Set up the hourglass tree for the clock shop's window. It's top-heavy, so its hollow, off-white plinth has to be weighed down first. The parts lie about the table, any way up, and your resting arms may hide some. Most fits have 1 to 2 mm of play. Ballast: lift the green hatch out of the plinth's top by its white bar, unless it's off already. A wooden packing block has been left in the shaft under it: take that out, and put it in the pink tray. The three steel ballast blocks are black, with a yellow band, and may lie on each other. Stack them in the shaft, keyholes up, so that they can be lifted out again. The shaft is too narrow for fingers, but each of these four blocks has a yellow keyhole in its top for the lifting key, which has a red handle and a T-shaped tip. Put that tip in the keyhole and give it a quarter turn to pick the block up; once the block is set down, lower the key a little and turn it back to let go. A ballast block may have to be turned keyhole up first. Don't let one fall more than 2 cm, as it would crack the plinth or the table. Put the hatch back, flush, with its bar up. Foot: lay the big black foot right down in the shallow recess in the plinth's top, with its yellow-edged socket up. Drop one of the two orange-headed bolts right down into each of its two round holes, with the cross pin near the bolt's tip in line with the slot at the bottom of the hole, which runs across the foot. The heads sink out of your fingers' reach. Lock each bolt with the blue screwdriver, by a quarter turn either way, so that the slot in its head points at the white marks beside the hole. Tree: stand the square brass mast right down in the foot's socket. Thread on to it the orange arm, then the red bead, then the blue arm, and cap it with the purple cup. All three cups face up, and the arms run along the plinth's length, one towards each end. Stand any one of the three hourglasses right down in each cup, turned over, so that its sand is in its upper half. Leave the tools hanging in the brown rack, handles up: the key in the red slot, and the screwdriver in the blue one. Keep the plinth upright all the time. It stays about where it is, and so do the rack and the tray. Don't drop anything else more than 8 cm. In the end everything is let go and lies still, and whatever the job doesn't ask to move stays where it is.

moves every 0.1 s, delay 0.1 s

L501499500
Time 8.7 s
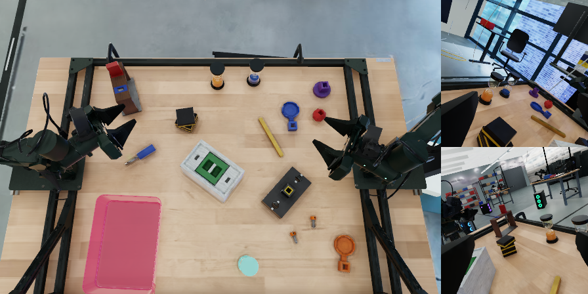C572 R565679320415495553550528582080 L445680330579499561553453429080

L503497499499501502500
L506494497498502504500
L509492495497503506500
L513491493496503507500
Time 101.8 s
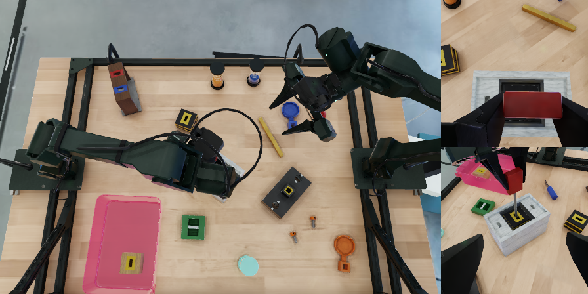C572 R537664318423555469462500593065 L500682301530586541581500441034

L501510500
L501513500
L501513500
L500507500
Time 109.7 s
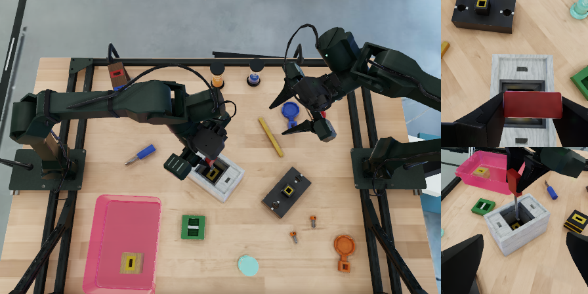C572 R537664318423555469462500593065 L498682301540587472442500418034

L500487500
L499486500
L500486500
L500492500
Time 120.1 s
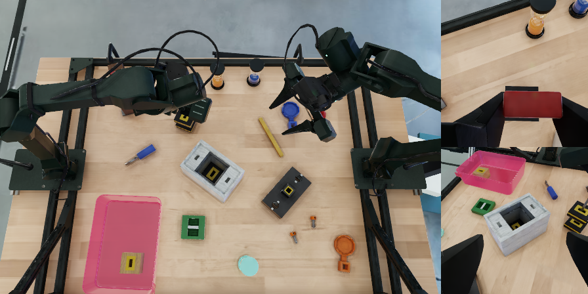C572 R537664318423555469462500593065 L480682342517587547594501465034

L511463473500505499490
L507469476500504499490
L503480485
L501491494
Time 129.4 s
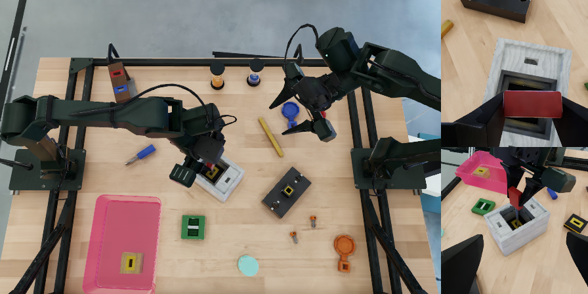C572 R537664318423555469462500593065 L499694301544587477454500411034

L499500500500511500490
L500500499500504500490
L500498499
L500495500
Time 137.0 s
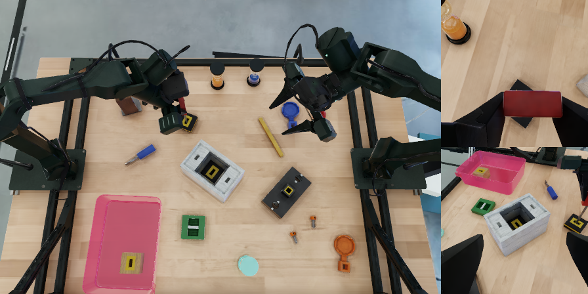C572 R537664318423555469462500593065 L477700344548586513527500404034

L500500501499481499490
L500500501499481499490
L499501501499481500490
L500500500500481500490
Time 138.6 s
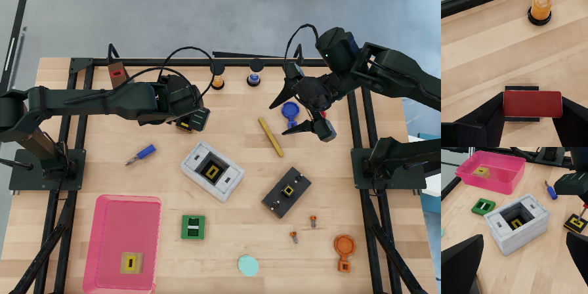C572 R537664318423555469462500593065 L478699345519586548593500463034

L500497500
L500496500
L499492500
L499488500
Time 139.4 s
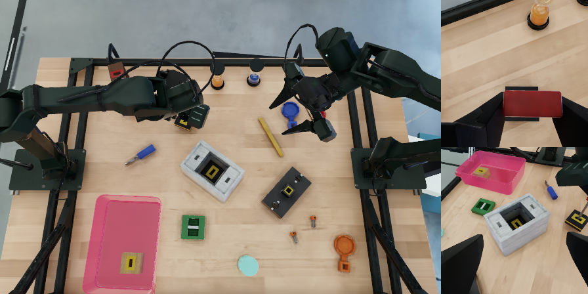C572 R537664318423555469462500593065 L478693344518586547593501463034

L501489500
L501494500
L500498500
hold
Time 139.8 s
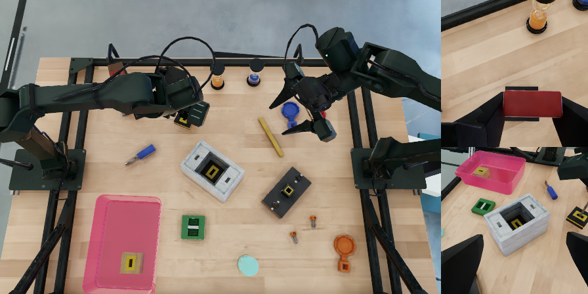C572 R537664318423555469462500593065 L478690344518586547593501463034

hold
L501498501
L501498501
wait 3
L501496498
L505488494500501500490
L509477488
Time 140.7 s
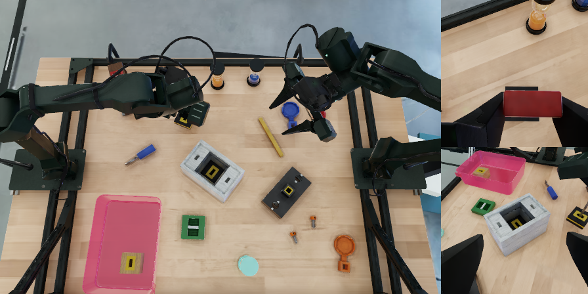C572 R537664318423555469462500593065 L478689344519586547593501463034

L511468483500503500490
L510464480500504500490
L508463479500504500490
L505466480500503500490
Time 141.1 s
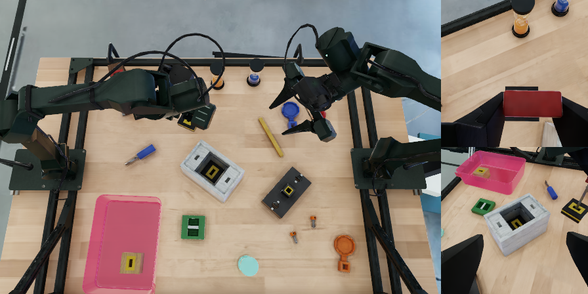C572 R537664318423555469462500593065 L483677337521586546591500459034

L503474483
L501484490500502500490
L500493496
hold
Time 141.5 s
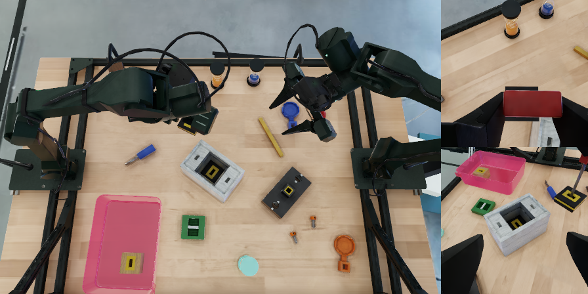C572 R537664318423555469462500593065 L485668331522586546590500457034

hold
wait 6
L512502483500503500490
L536507444500510500490
L549513409500515500490
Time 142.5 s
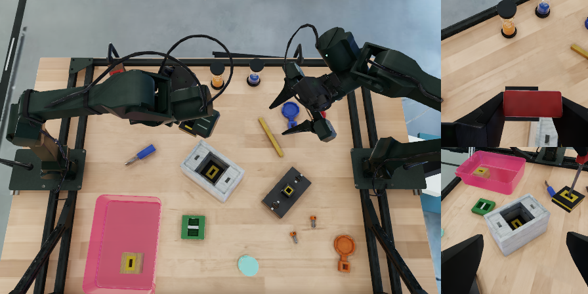C572 R537664318423555469462500593065 L488668326523586546588501453034

L537514415500513500490
L515507457500506500490
L503501494
L500499504
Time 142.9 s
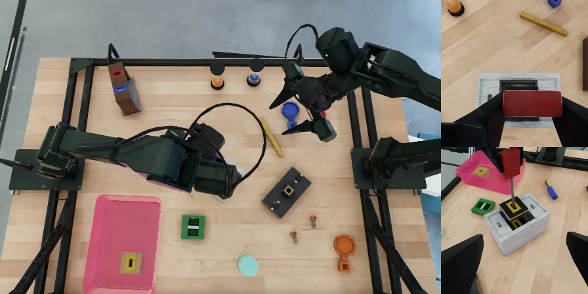C572 R537664318423555469462500593065 L500673300529586541581501441034

hold
hold
hold
hold
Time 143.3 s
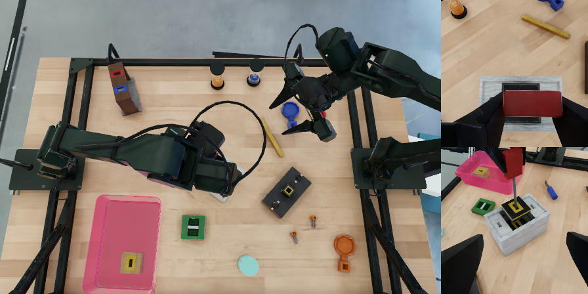C572 R537664318423555469462500593065 L500672301529586542581501441034

hold
L500502501
L500504501
L500507501
L501507500
L500508500
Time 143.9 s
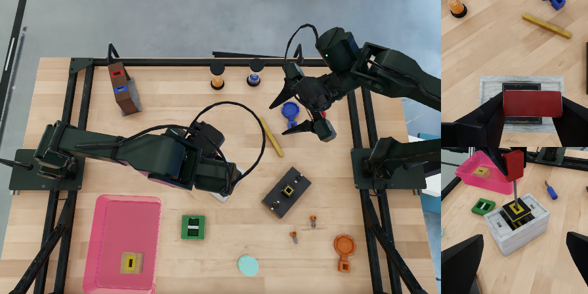C572 R537664318423555469462500593065 L500674301529586542581501441034

L500508500
L500509500
L501509500
L501509500
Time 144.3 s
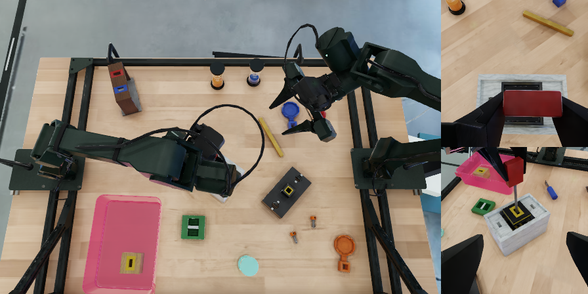C572 R537664318423555469462500593065 L500677301529586542581501441034

L500509500
L500507500
L500506500
L500505500
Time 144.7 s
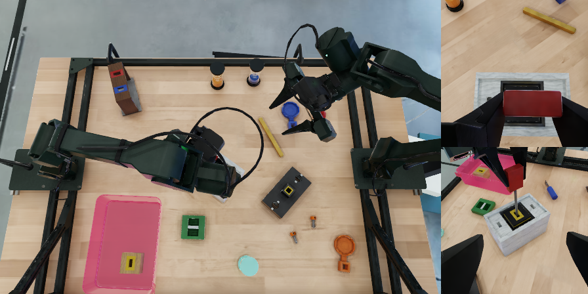C572 R537664318423555469462500593065 L500680301529586542581501441034

L500505500
L501505500
L500505500
L500505500
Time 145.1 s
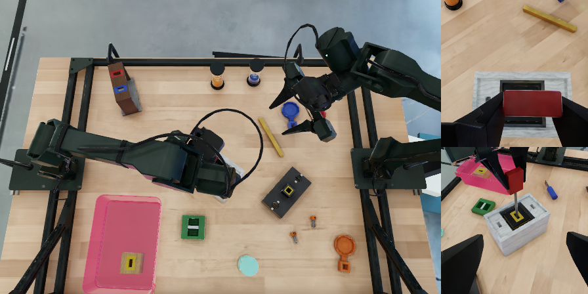C572 R537664318423555469462500593065 L500682301529586542581501441034

L500507500
L501506500
L500504500
L500504500
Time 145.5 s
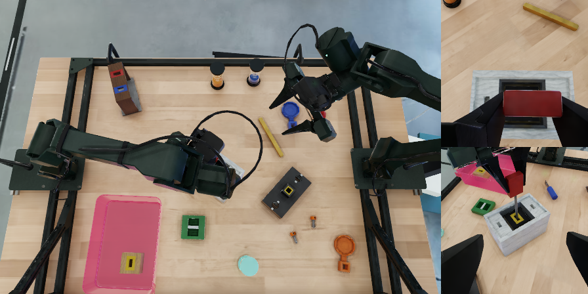C572 R537664318423555469462500593065 L500684301529586542581501441034

L500504500
L500505500
L500505500
L500503500
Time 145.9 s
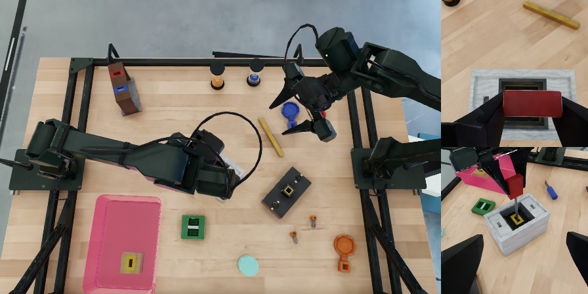C572 R537664318423555469462500593065 L500686301529586542581501441034

L500503500
L500503500
L501503500
L500503500
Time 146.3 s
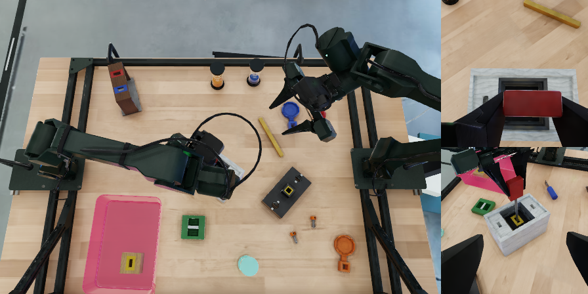C572 R537664318423555469462500593065 L500687301529586542581501441034

L500504500
L500504500
L500503500
L500505500
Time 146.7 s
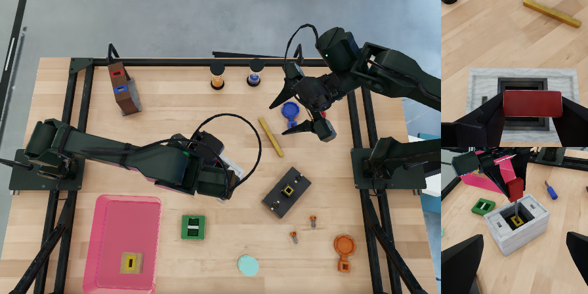C572 R537664318423555469462500593065 L500688301529586542581501441034

L500504500
L500503500
L500502500
L500502500
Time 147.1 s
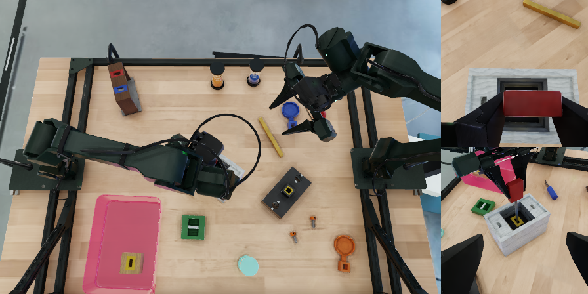C572 R537664318423555469462500593065 L500688301530586542581501442034

hold
L500502500
L500502500
L499502500
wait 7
L501501500500507500490
L501501499500514500490
L501500500500518500490
L500499499501519500490
L500500499501519500490
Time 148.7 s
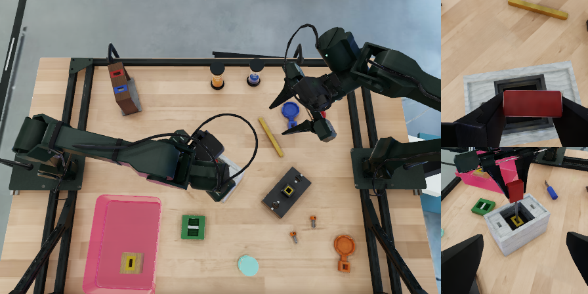C572 R537664318423555469462500593065 L500689301537586536569501427034

L501500499501519500490
L501500499500518500490
L500499500500518500490
L500500499501519500490
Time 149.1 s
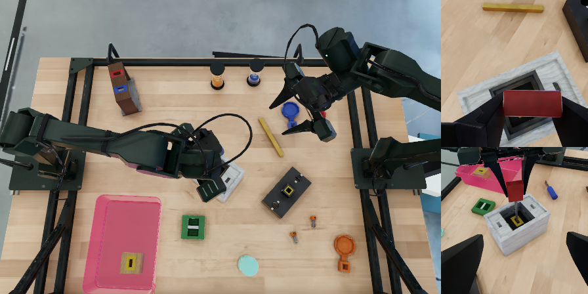C572 R537664318423555469462500593065 L499689301544586525548501412034

L500500499501519500490
L500500499501519500490
L500500499500519500490
L500500499500519500490
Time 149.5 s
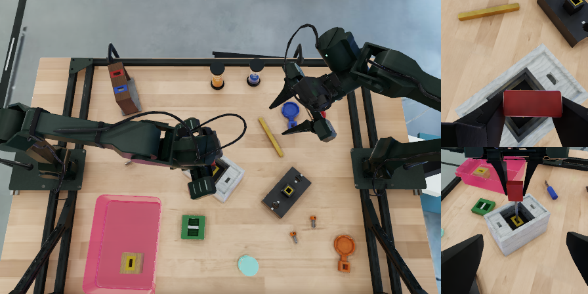C572 R537664318423555469462500593065 L499689301549586514527501404034

L500500499501518500490
L500500499501518500490
L500500500501518501490
L500500499500519501490
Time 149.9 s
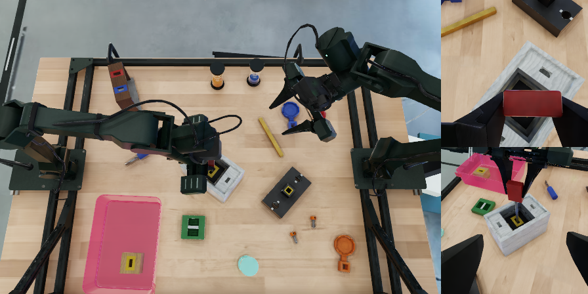C572 R537664318423555469462500593065 L499689301550586502501501400034

L500500499500519500490
L499500499501519500490
L500500499501519500490
L500500499501519500490
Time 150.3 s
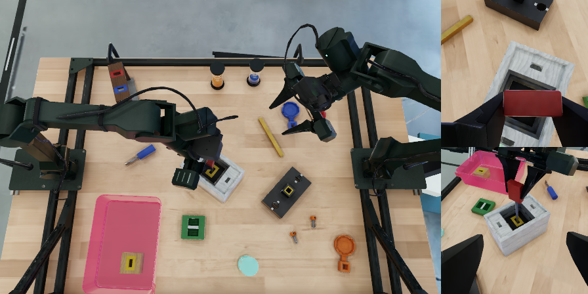C572 R537664318423555469462500593065 L498689301548587486472500404034

L500500500500518500490
L500500500500518500490
L500499499500519500490
L500500500501511500490
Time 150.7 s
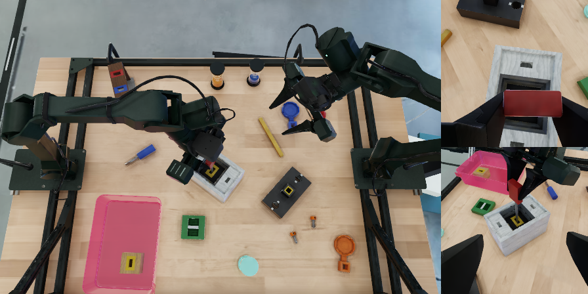C572 R537664318423555469462500593065 L498689301543587474449499414034

L500499500501504500490
L500498499
L500494500
L500493499
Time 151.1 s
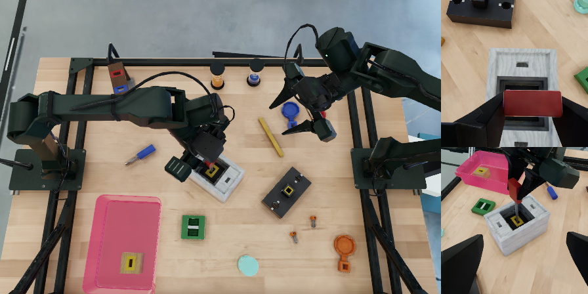C572 R537664318423555469462500593065 L498688301540587472443500418034

L500493500
L500493500
L500494500
L500491500
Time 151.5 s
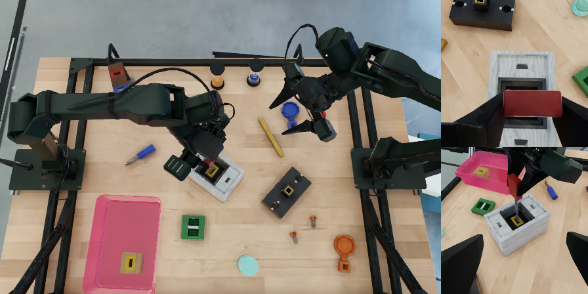C572 R537664318423555469462500593065 L498686301540587472443500418034

L500489500
L500488500
L500488500
L500488500
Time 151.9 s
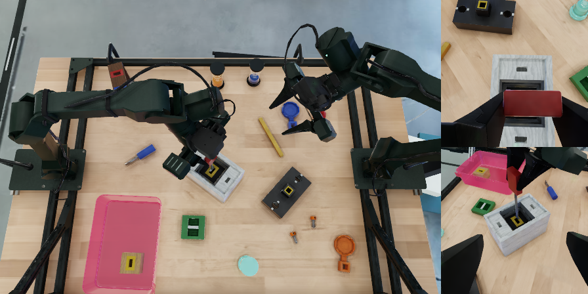C572 R537664318423555469462500593065 L498681301540587472443500418034

L500488500
L500488500
L500488500
L500493500
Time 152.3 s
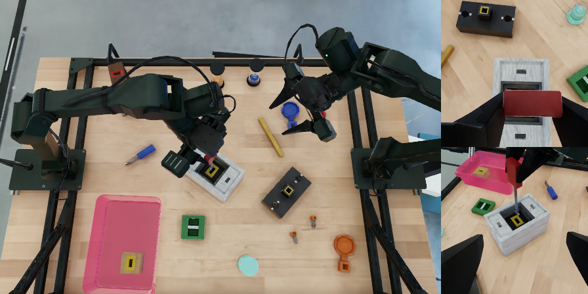C572 R537664318423555469462500593065 L498677301540587472443500418034

L500497500
hold
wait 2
L499500503499498501490
L497500513499492502490
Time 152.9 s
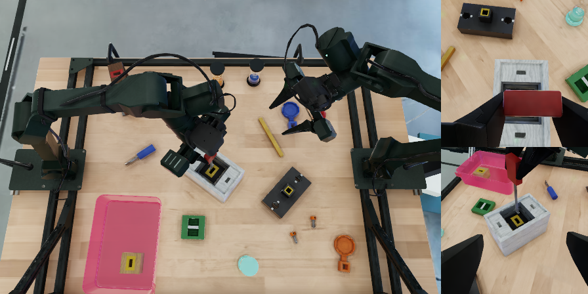C572 R537664318423555469462500593065 L498676301540587472443500418034

L492500525499483504490
L486500537498475506490
L481499546498468507490
L475499553497463508490
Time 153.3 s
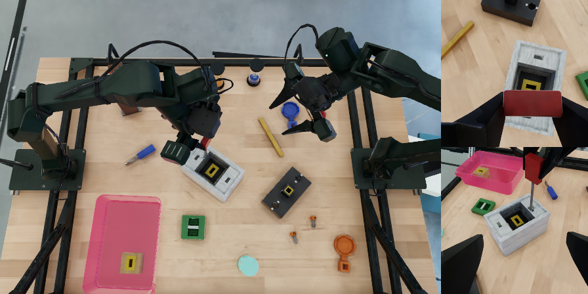C572 R537664318423555469462500593065 L494675312541589480465495406034

L470499555497460507490
L465499555497458507490
L462498552497458506490
L460498548498458505490
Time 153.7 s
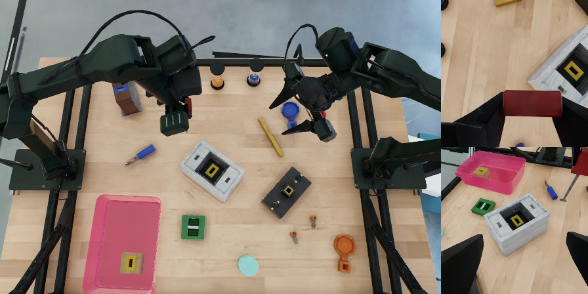C572 R537664318423555469462500593065 L484675330538592498513492401034

L460498543499461503490
L462498536499465502490
L467498528499471501490
L475498520499478501490
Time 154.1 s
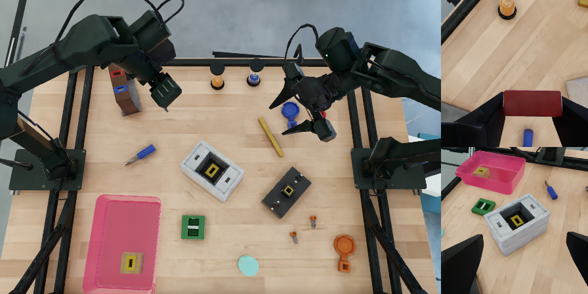C572 R537664318423555469462500593065 L467673349529594516567492426034

L485499511500487500490
L494500504500494500490
hold
hold
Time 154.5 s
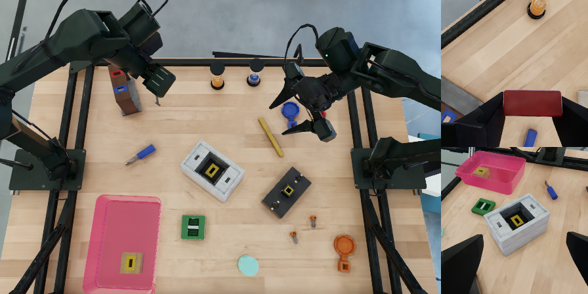C572 R537664318423555469462500593065 L462673353525595520578493438034

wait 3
L497499503501497500490
L486500512502488501490
L473502522503476502490
L460502530505466502490
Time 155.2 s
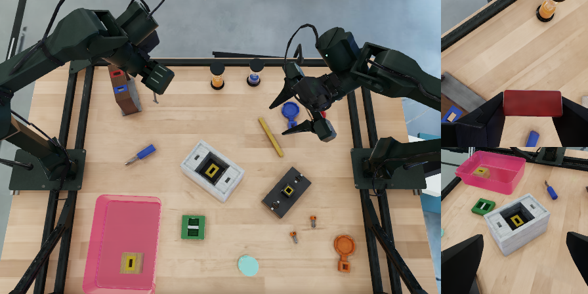C572 R537664318423555469462500593065 L459673356522594525584495447034

L451501533507460502490
L446498532509457501490
L446497527510458500490
L451496521511463500490
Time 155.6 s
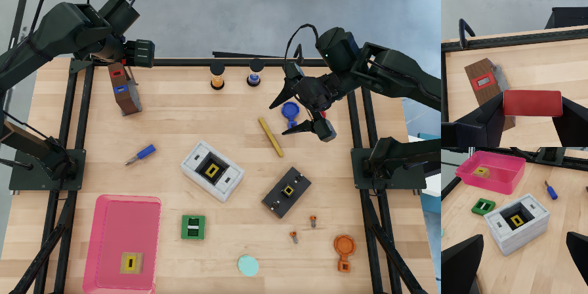C572 R537664318423555469462500593065 L439673369500591542600501499034

L460497515509471500490
L475498508506483500490
L489500503502493500490
hold
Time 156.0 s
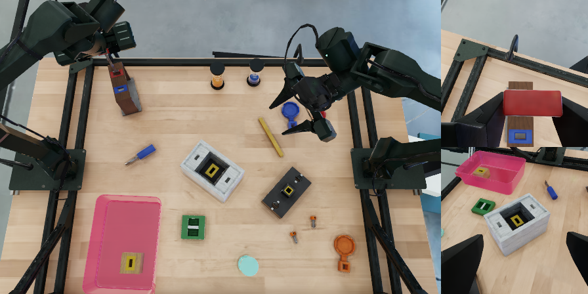C572 R537664318423555469462500593065 L426672374484586549595499532034

hold
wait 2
L500503500
L501505500
L501507500
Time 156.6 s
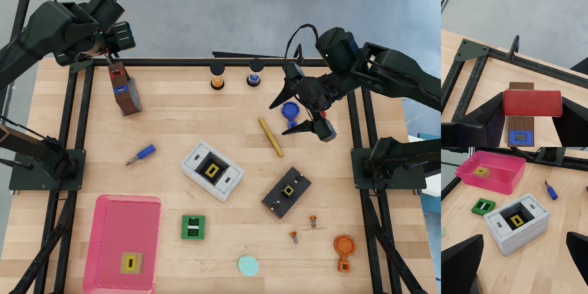C572 R537664318423555469462500593065 L426672374484586549594499533034

L501506500
L500505500
L500504500
L499503500
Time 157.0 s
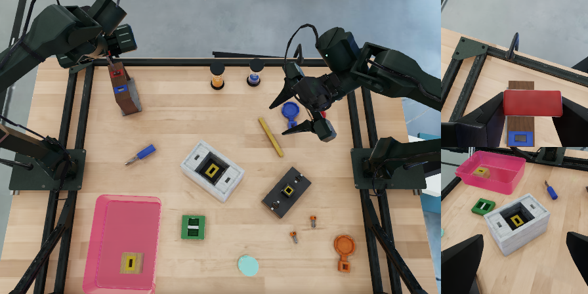C572 R537664318423555469462500593065 L426674374484586549594499533034

L500503500
L499503500
L500503500
L500503500
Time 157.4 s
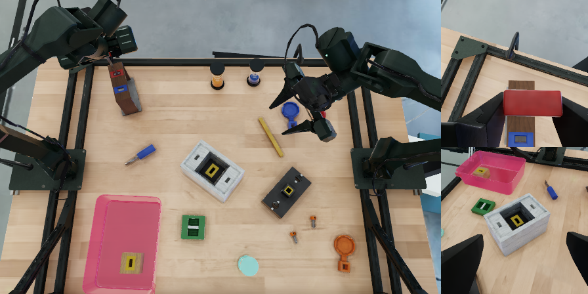C572 R537664318423555469462500593065 L426676374484586549594499533034

L500503500
L500507500
L500512500
L500514500
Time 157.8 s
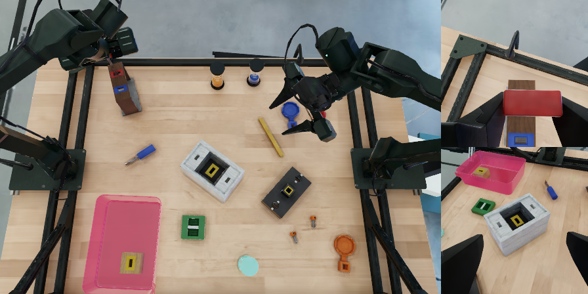C572 R537664318423555469462500593065 L426678374484586549594499533034

L500514500
L500513501
L500514501
L500514501
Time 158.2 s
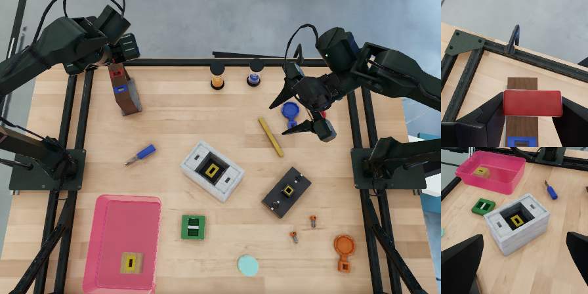C572 R537664318423555469462500593065 L426683374483586549594499533034

L500514500
L500508500
L500508500
L500509500
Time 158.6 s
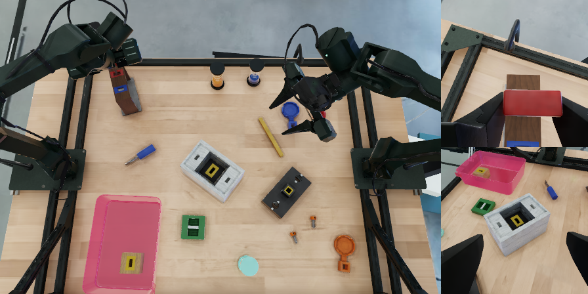C572 R537664318423555469462500593065 L426688374484586549594499533034

L500508500
L500507500
L500508500
L500509500
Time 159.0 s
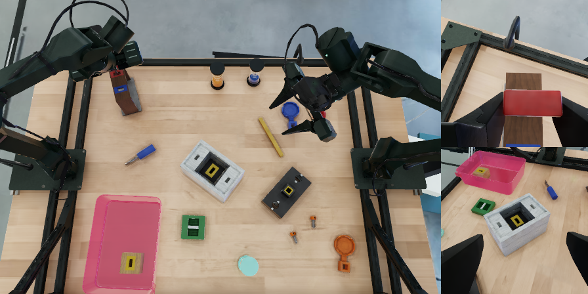C572 R537664318423555469462500593065 L426691374484586549594499533034

L500506500
L500506500
L500506500
L500506500
